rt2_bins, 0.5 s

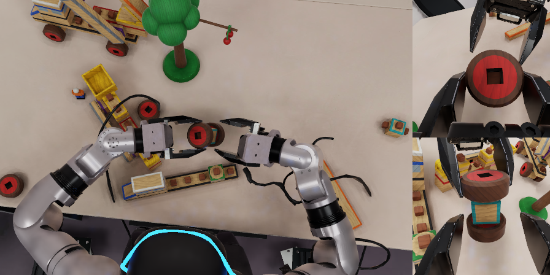R 299 -44 123, 25 90 -36, 92 -10 37, 53. L 296 4 130, 24 -94 -26, -95 -17 -25, 51. Camera 75 -31 917, 27 2 -96, 9 -100 0

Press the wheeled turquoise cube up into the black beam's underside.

0 131 139 121 129 128 128 99 128 128 128 128 128 128 222
